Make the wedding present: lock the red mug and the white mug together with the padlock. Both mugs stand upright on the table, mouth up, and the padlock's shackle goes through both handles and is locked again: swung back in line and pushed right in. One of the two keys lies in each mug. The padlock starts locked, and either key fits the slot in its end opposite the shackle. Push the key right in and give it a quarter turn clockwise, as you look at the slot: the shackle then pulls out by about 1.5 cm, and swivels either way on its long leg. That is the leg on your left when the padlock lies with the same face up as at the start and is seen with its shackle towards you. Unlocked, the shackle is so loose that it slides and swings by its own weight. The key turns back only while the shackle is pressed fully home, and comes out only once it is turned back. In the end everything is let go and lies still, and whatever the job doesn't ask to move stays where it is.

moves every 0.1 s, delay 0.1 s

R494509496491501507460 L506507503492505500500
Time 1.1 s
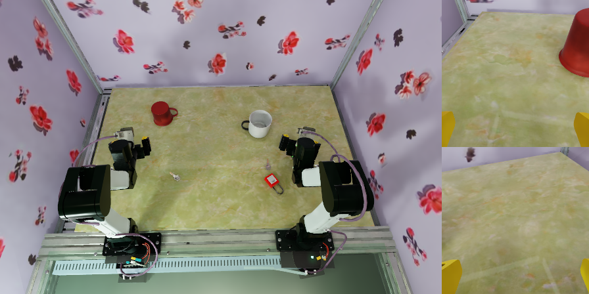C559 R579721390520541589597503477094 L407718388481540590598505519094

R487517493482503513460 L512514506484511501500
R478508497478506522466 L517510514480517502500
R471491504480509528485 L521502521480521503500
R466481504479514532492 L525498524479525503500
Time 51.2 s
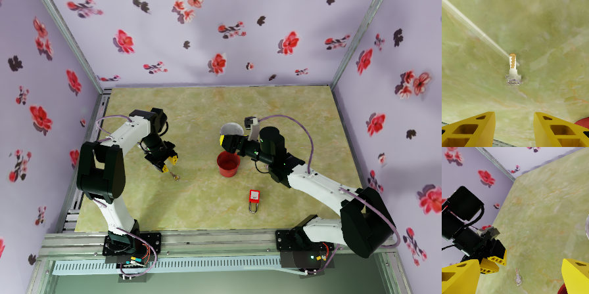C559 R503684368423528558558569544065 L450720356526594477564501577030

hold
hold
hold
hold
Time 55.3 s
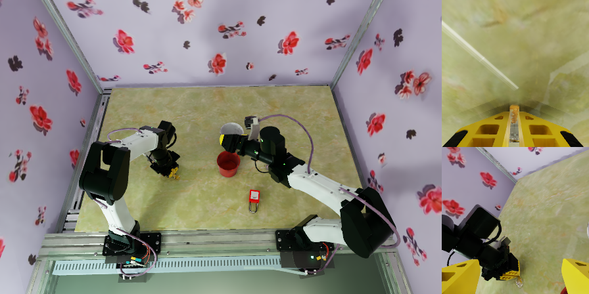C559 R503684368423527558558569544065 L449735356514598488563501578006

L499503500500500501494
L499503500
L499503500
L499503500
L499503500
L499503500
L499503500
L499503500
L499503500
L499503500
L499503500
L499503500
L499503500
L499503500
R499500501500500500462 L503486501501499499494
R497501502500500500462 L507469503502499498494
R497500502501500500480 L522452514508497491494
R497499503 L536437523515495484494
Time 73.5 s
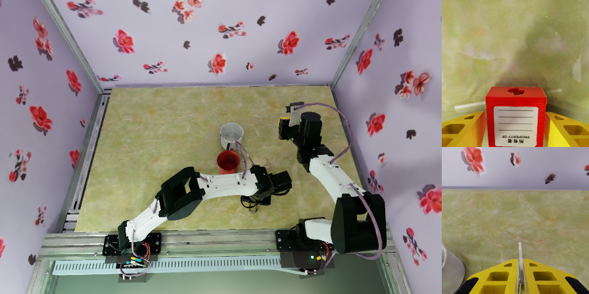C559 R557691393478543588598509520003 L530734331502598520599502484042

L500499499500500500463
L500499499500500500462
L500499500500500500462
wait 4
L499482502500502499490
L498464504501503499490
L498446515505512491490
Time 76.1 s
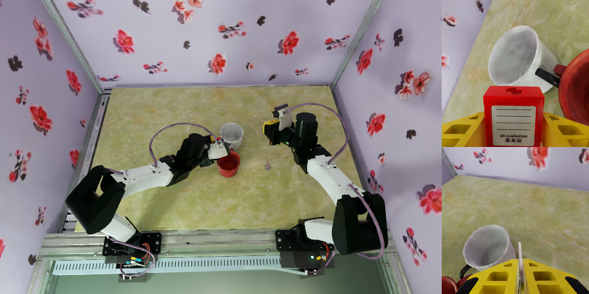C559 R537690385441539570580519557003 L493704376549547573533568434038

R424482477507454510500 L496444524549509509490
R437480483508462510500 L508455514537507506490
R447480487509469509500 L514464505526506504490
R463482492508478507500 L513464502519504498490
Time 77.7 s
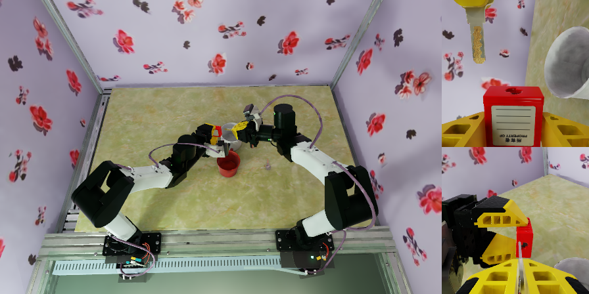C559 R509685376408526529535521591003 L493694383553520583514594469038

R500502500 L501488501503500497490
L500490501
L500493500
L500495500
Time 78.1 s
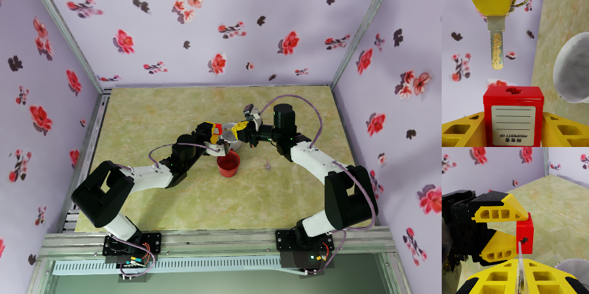C559 R509685376408526529534521591003 L494691383553516583516595472038

L499497500
hold
hold
hold
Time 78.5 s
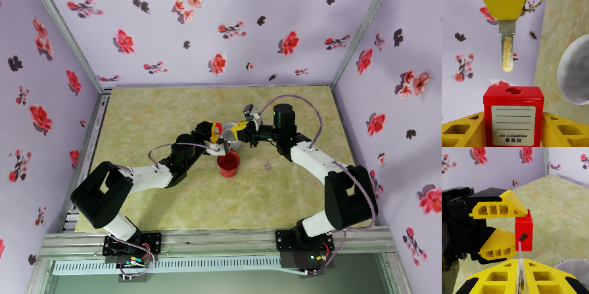C559 R509685376408526529534521591003 L494690383553515583517595472038

hold
R499503502
R497504503
R495505505
R494504506
R496500506
R498497506
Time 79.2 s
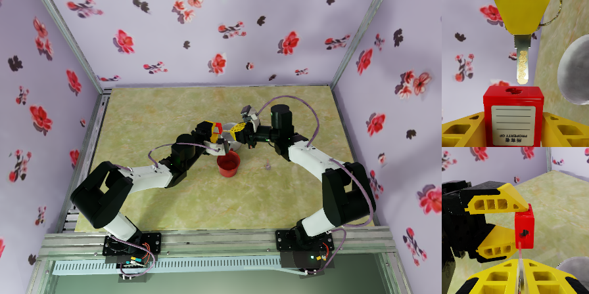C559 R507687376408527527533523591003 L494690383553515583517595472038

R500495506503502501500
R501496506502502501500
R501497505
R501497505
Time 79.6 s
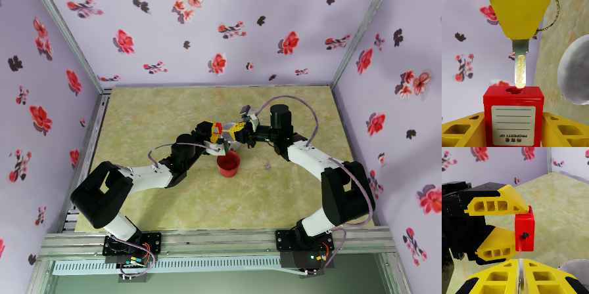C559 R507687377407526527533522592003 L494690383553515583517595472038

R501498504
R501498504
R501500503
hold
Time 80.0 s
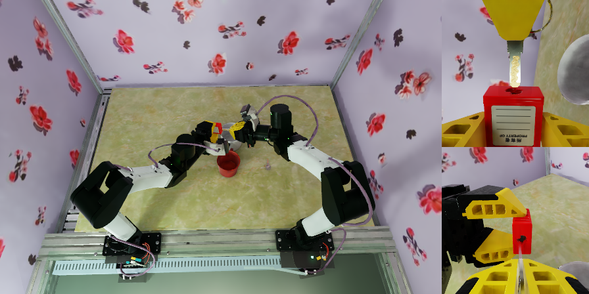C559 R507686377408526528534522592003 L494690383553515583517595472038

hold
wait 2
R498500501
R495501502
R493501503
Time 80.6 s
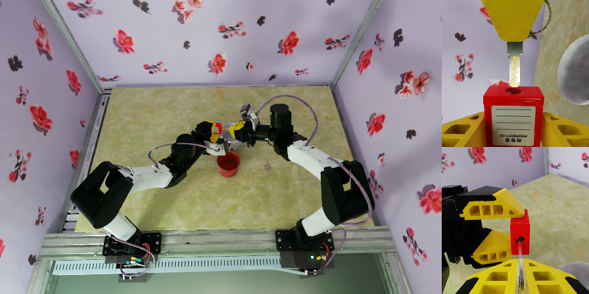C559 R507687378408526529534522591003 L494690383553515583517595472038

R491502502
R493501501
R495502499
R497502499
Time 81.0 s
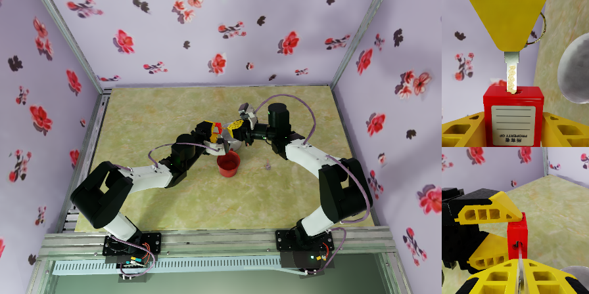C559 R505687379408526529535522591003 L493690384553515584517595472038

R498501499
R498501499
R498501499
R498501499
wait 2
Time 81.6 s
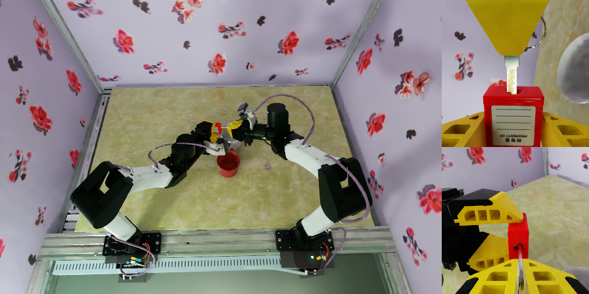C559 R505687379408526529535521591003 L493690384553515584517595472038

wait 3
R497501501
R493503502
R491503503
R491502503
R492501503
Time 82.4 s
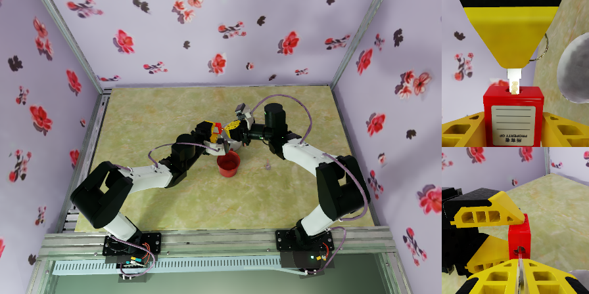C559 R503688379408526528534522591003 L493690384553515584517595472038

R491502503
R491502503
R492501503
R495501502
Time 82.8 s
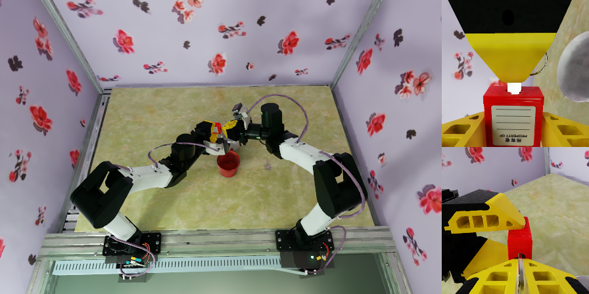C559 R500689380408526528534522591003 L493690384552515584517595472038

R496500501 L502499498
R497500500 L503499498
L503499498
L502499498
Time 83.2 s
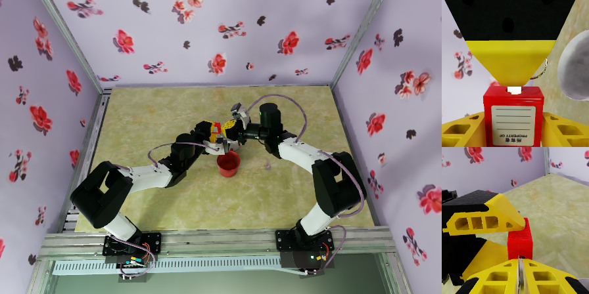C559 R499689381408526529535522591003 L493690384552515584517595472038

L502499498
L502499498
L502499498
L502499498
L502499498
L502499498
L502500498
L502500498
L502500498
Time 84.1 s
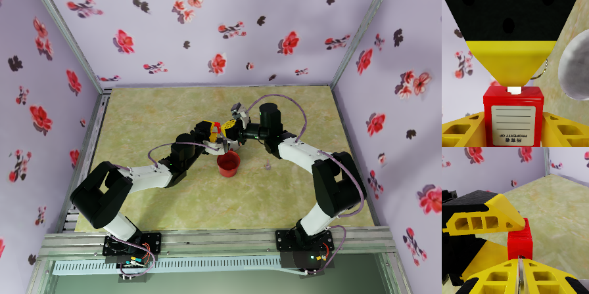C559 R499689381408526529535522591003 L493690384552515584517595472038

R500501500488503504500 L502500498
R500500500476506508500 L503500499
R500500500461510513500 L503500499
R500500501450513516500 L503500499
R500500501444515518500 L503500499
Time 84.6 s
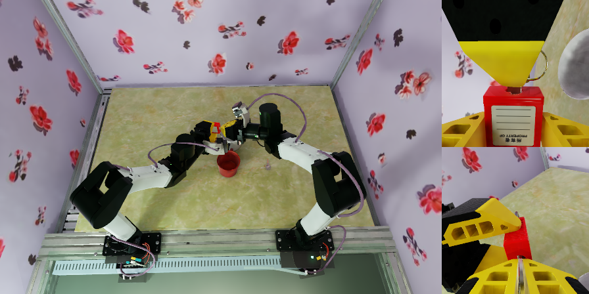C559 R499689381408526529538544581003 L492690384551515584517595472038

R501500500440515519500 L503500499
R501500500438516520500 L503500499
R501500501437516520500 L503499499
R501500500437516520500 L503499499
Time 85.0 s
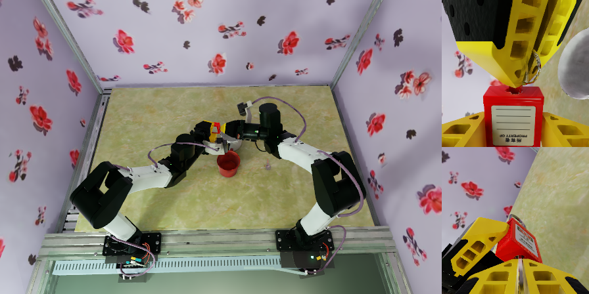C559 R499688380408526529536586538003 L492690384551515584517595472038

R501500500436516520500 L503499499
R501500500448513517500 L503499499
R501500500460509513500 L503499499
R501500500476505508500 L503499499
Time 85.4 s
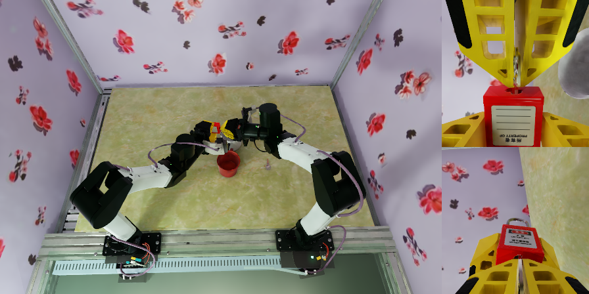C559 R499688380408526529521596481003 L492690384551515585517595472038

R501500500486503505500 L503499499
R501500500493501503500 L503499499
R501500500496500502500 L503499499
L503499499
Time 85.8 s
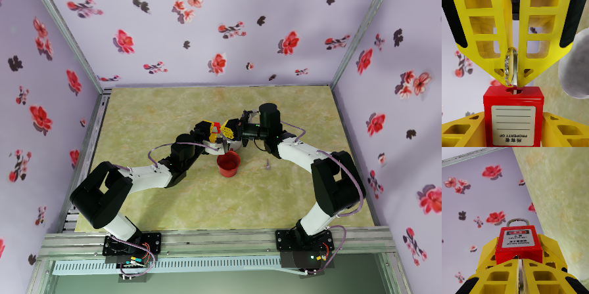C559 R499688380408526529515593466003 L492690384551515585517595472038

L503499499
L503499499
L503499499
L503499499
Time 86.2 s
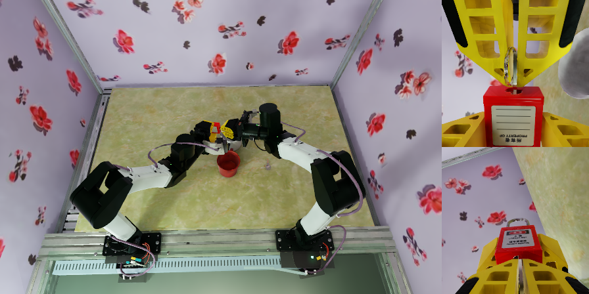C559 R499688381408526529515592465003 L492690384551515585517595472038

L502499499
L502499499
L502499499
hold
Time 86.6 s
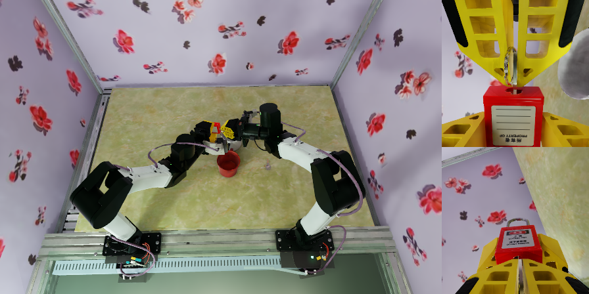C559 R499688380407525528515592465003 L492690384551515584517595472038

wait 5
L502499500500501500532
L502500500500501500532
L501500500500500500527
R500496500 L481505514498490502500
R501495500 L473509520498486504500
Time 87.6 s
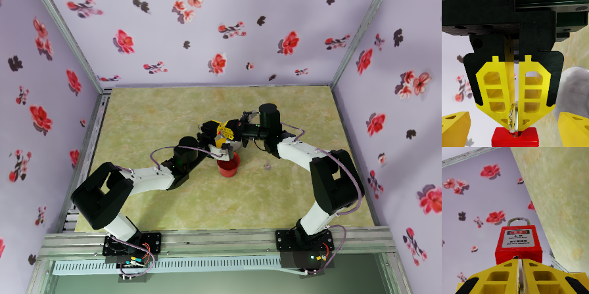C559 R499689381407526528515592464003 L501688378563512576516595472069

R501495500 L475509519498486504500
R501495500 L480509514497488504500
R501495500 L485509509497491504500
R501495500 L489508507498493503500
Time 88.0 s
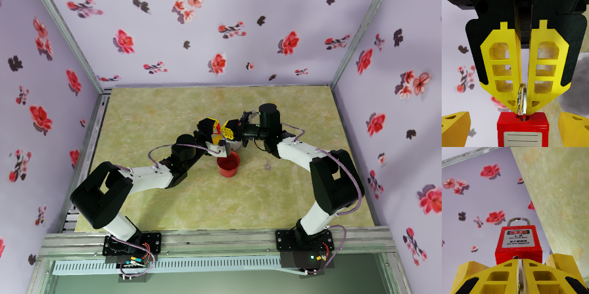C559 R499689381407526528515592464003 L497688381559513580517595472069

R501495500 L491506505499494502500
R501500498499500499500 L495503503499496501500
R502504497496500498500 L497503501
R514508492499498490500 L492507486496501503500
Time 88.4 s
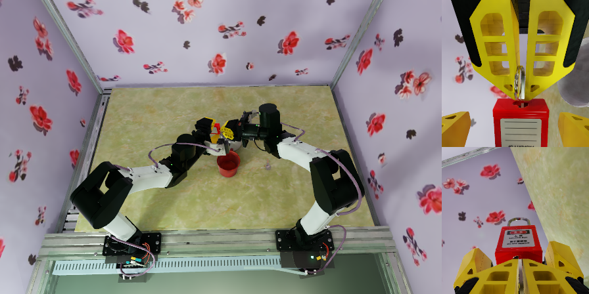C559 R499689381407526528515592464003 L494690383554515583517595472069

R525512487502496482500 L486510472494504505500
R536507483509491477500 L483518463488510510500
R545503483515488475500 L485528461482515514500
R549503481518484474500 L491537470474523518500
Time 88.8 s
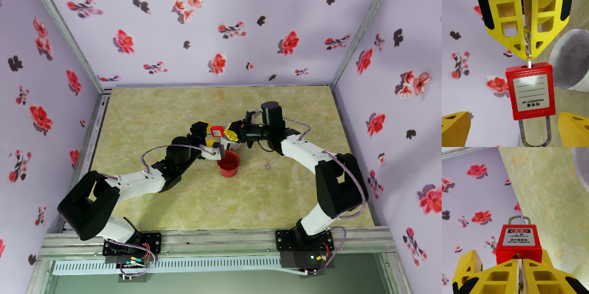C559 R504690379411537526529591470003 L489689378554521581513594467069

R548505476518480474500 L495547476467529522500
R540503477522476477500 L499546481460533519500
R533501480527473479500 L502541480456535514500
R520499485535469482500 L502547477449536507500
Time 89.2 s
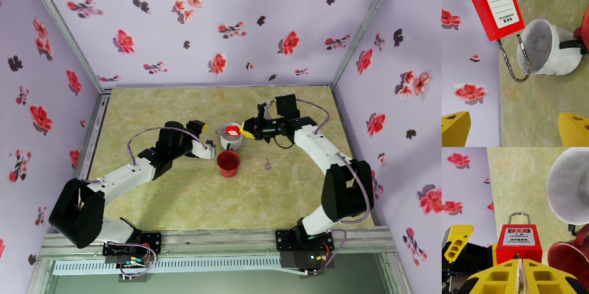C559 R517688378417551524552585499003 L485693378561548563491583445069

R510498490541466484500 L500551471443535502500
R503500492544465485500 L500546471439531491500
R500503494545465486500 L501537471436527481500
R498505495546465486500 L500533479440519472500
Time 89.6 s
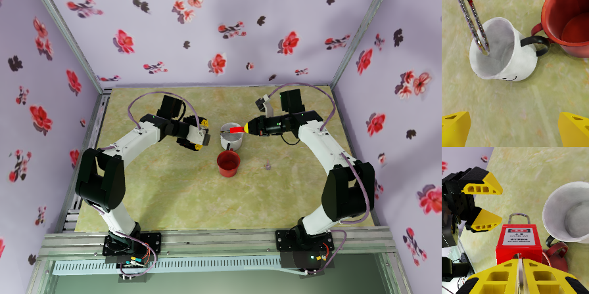C559 R520686378419554522557565550003 L483704383570569519473550418069

R497505496547464485500 L500529487443511466500
R496503500549465486500 L500524488453504467500
R493502502550465486500 L501518492461500469500
R491503502553465489500 L503507488472499476500
